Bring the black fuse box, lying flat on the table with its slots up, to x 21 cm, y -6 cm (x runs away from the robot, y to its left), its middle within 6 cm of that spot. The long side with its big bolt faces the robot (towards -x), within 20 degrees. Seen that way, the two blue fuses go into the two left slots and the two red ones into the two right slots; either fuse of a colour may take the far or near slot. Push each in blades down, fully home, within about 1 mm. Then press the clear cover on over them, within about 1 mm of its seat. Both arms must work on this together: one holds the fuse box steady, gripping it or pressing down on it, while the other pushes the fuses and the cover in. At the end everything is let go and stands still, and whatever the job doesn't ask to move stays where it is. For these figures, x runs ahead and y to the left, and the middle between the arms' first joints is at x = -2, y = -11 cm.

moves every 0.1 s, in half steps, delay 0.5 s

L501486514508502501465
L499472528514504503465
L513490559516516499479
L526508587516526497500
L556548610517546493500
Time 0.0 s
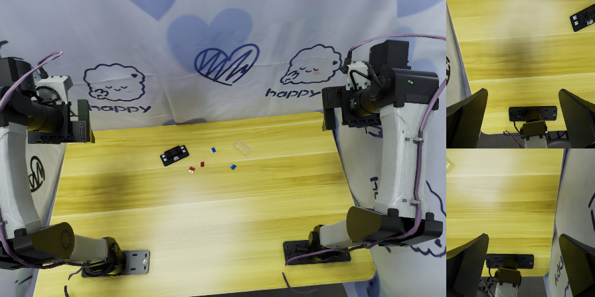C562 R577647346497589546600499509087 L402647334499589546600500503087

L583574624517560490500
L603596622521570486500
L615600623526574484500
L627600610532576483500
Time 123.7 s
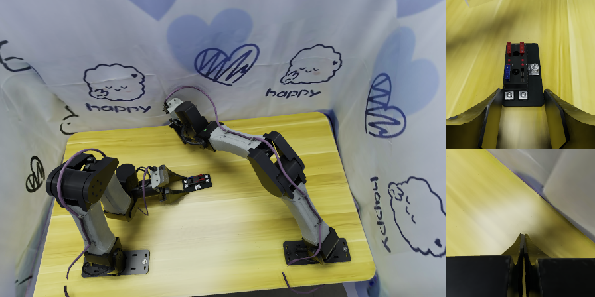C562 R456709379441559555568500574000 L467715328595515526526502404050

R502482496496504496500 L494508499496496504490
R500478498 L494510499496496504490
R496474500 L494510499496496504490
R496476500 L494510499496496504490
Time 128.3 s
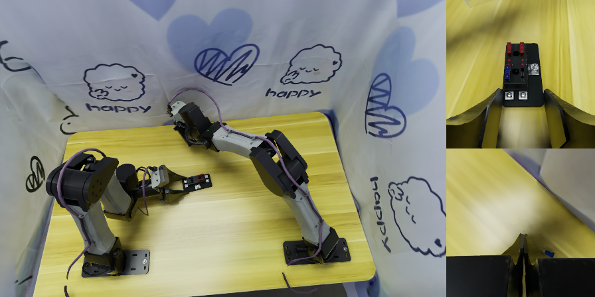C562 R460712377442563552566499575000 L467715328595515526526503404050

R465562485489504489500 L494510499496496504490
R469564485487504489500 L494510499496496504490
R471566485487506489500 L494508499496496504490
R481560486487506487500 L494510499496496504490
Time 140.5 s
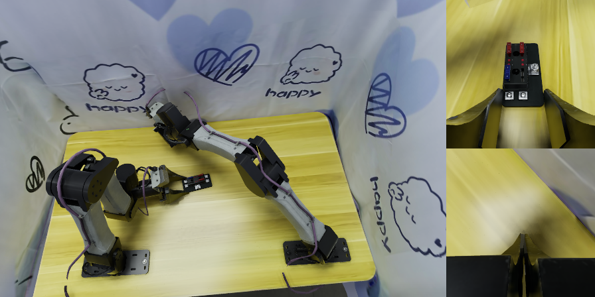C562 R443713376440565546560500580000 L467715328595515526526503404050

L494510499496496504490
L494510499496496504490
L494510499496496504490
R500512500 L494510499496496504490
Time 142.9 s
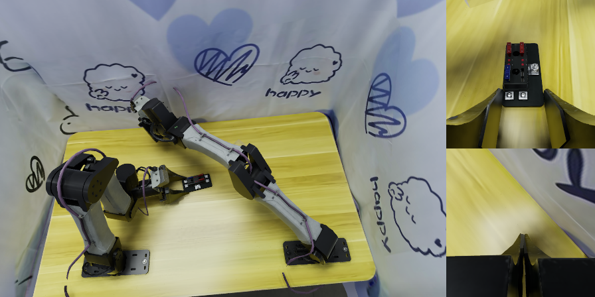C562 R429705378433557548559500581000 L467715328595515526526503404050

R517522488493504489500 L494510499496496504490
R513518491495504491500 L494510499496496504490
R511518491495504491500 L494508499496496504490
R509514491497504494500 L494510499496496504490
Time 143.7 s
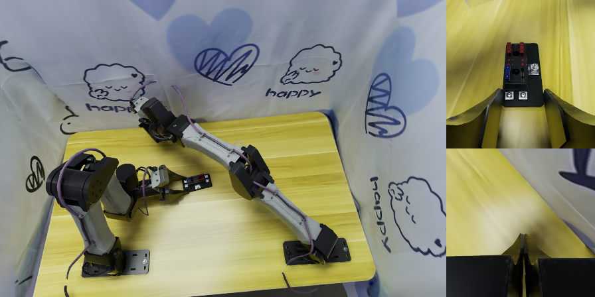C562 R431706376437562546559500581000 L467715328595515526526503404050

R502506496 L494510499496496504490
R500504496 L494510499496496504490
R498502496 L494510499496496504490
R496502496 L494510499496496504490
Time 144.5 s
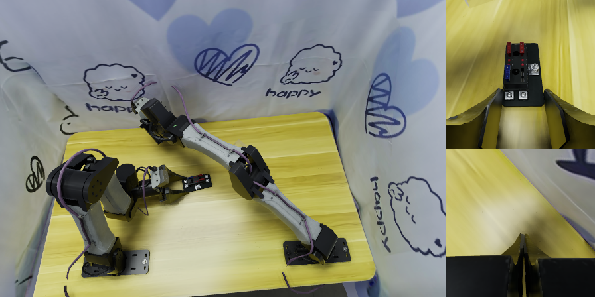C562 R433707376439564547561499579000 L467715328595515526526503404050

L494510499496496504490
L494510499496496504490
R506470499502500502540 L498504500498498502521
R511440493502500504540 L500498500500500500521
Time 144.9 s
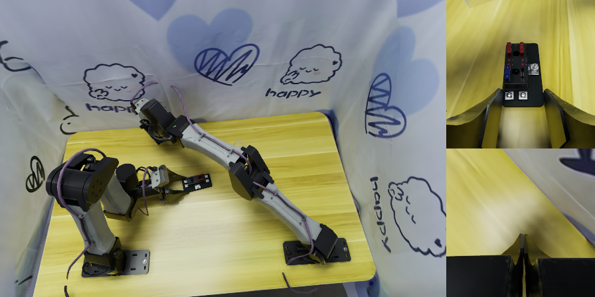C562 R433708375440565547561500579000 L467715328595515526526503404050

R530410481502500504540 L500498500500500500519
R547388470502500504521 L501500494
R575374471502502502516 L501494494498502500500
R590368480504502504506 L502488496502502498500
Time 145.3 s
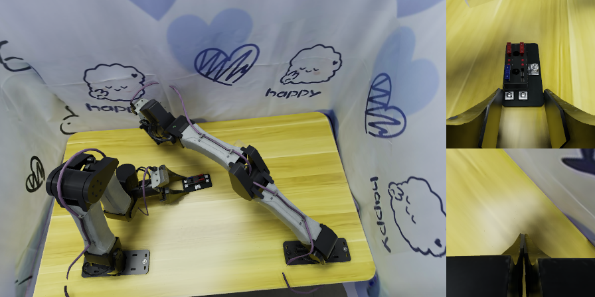C562 R433708375439565547561500579006 L467715328595515526526503404050

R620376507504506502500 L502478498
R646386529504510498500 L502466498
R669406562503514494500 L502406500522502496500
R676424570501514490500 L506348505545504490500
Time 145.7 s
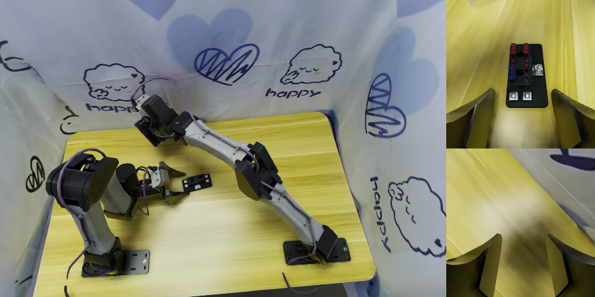C562 R438697372440565546561500579057 L467714329595515528528505404069

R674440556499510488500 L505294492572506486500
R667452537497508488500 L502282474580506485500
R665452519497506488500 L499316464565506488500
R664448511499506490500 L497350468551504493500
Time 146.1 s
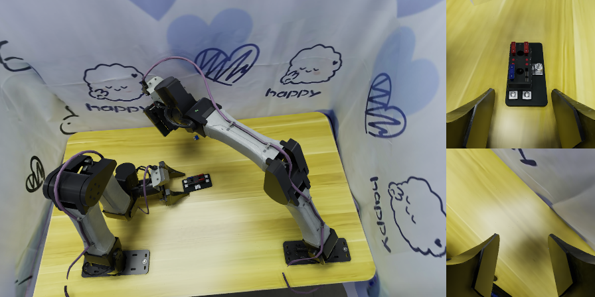C562 R454672371439560552565499576060 L466714329594516529529503404069

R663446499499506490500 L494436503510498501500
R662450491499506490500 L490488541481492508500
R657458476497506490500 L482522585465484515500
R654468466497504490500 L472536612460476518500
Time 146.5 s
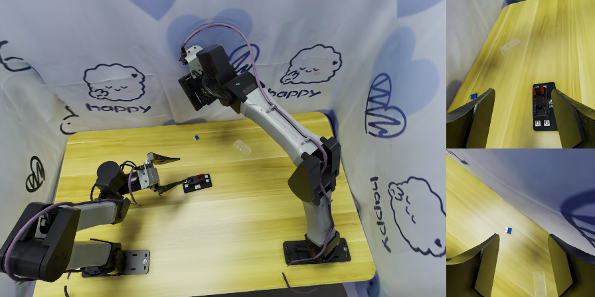C562 R482657383447559561574495568060 L466683329595500533530535412069

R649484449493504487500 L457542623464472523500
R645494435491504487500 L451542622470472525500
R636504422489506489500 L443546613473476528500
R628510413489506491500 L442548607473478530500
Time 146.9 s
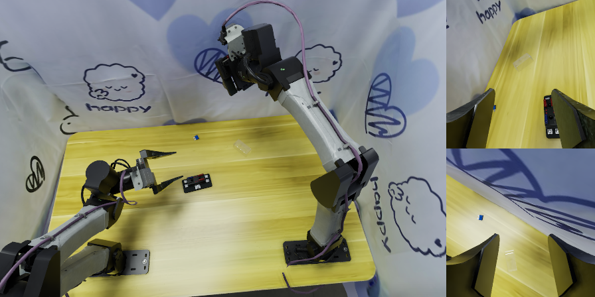C562 R508644386454557568580492560060 L466675330594500534531539413069

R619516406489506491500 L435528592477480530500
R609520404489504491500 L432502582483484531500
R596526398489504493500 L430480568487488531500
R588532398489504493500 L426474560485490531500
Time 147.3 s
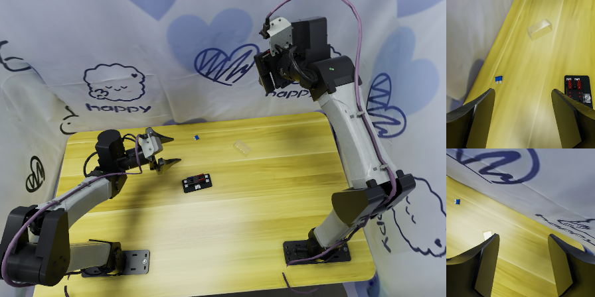C562 R534636380463558573584488553060 L460686349587522545540523411069

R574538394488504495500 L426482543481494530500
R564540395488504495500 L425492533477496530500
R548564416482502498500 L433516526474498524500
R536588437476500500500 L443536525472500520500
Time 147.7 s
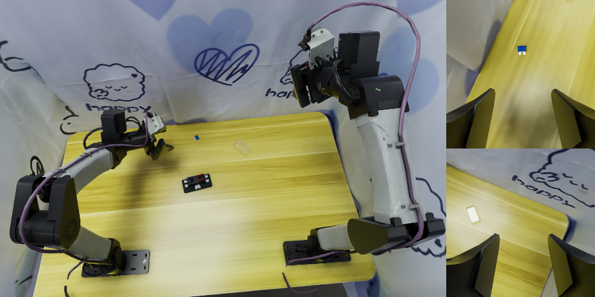C562 R555634365472559575588485545060 L450694364575544549547516413069

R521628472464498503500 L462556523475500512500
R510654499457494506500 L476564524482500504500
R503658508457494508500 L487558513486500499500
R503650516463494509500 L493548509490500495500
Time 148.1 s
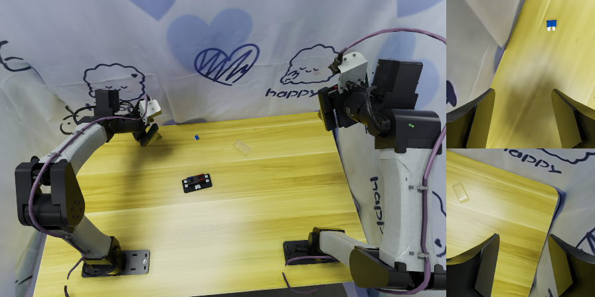C562 R568635349481560577591482537060 L439693373564562546547515413069

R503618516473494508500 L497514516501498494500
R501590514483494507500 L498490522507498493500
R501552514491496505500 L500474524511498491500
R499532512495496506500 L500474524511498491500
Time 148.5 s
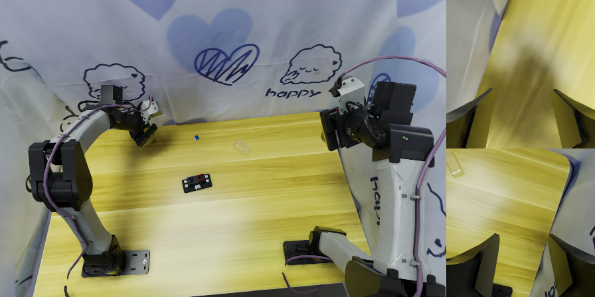C562 R572652342482573566592489537060 L433707374557575533546504411069

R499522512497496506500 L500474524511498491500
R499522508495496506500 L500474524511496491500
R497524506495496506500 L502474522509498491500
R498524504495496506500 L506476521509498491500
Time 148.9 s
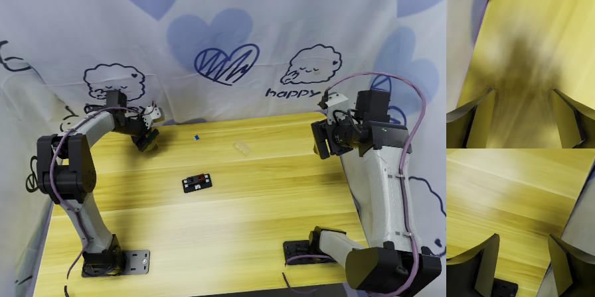C562 R573669342480582554592497538060 L432714373557578528545499411069

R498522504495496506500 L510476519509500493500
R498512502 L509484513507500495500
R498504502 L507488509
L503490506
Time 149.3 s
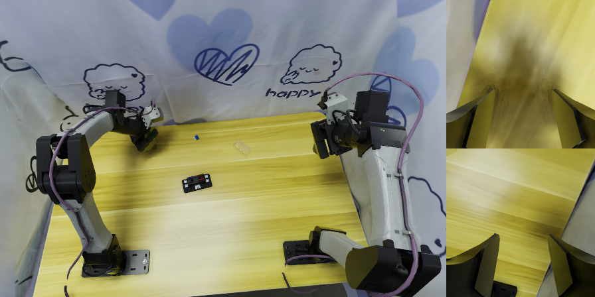C562 R573670343480581555592496538060 L431714373556578528546499411069

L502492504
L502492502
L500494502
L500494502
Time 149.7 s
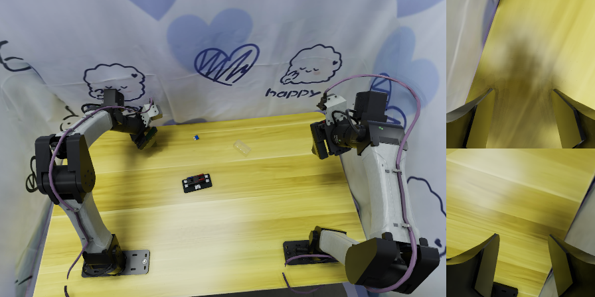C562 R573673344478582553592499540060 L432712375559575530546500411069

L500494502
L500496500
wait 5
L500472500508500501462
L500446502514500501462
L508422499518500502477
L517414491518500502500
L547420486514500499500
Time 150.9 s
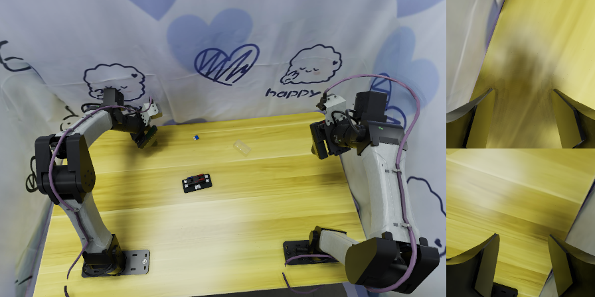C562 R572673344477582553592500540060 L432712375559574531546500411069

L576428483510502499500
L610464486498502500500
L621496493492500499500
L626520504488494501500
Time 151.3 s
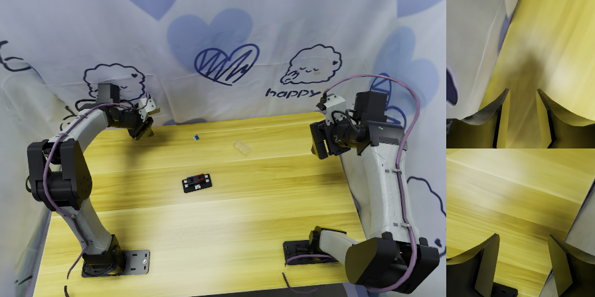C562 R572673344477582553592500540060 L432701377559571538547509412032

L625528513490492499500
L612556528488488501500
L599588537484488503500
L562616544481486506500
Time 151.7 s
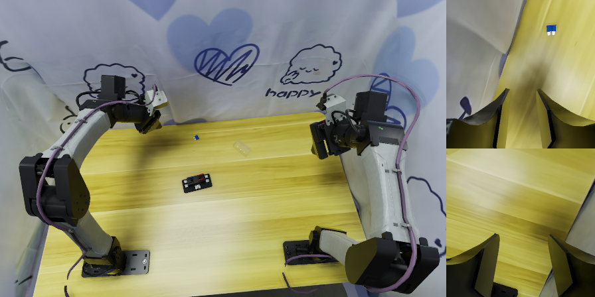C562 R572673344477582553592500540060 L446687375562567541542515411032

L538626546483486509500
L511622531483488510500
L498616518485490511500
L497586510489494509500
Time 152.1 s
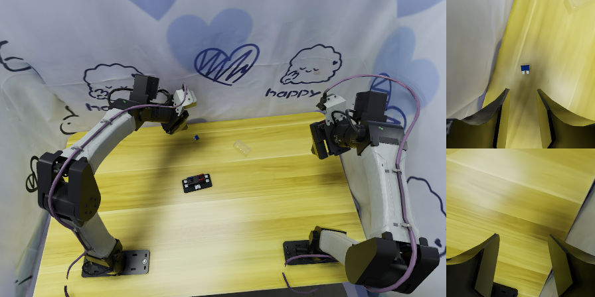C562 R572673344477582553592500540060 L468687373566566536540510409032

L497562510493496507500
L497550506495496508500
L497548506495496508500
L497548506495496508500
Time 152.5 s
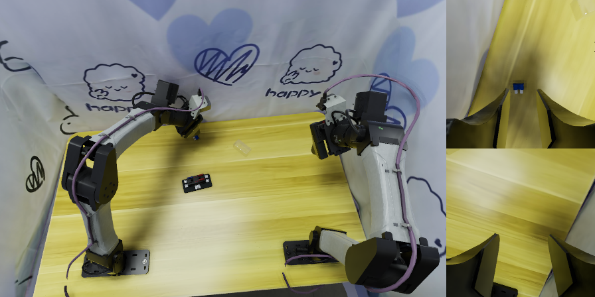C562 R572673344477582553592500540060 L475702377563571531543502410032

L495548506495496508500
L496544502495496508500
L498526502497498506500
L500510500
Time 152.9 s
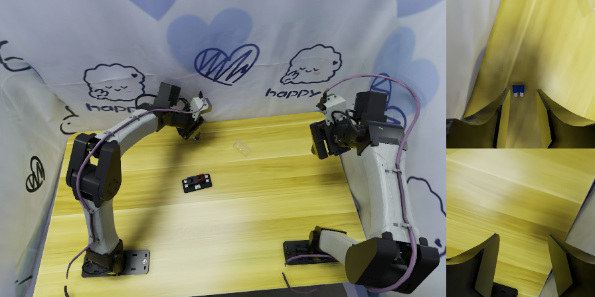C562 R572673344477582553592500540060 L475705377563571531543501410032

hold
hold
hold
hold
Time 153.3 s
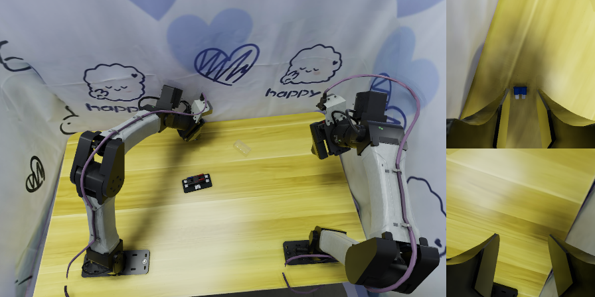C562 R572673344477582553592500540060 L475710378561574530545500410032

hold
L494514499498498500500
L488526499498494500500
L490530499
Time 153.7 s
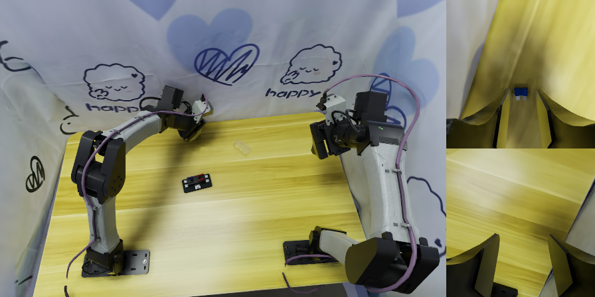C562 R573673344477582553592500540060 L475711378560574531545501411032

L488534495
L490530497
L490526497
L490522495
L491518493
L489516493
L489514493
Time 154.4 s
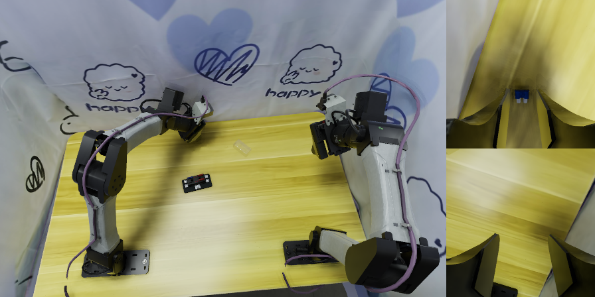C562 R573673344477582553592500540060 L475713379560574532546501411032

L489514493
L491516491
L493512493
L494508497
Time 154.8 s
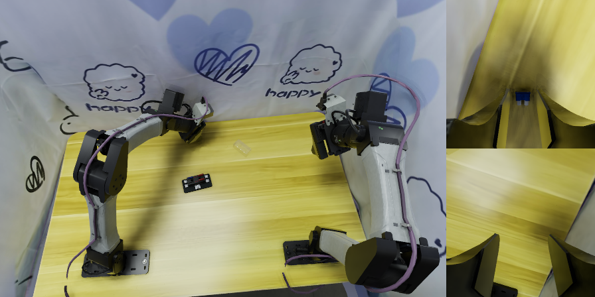C562 R573673344477582553592500540060 L475715379560573532546501411032

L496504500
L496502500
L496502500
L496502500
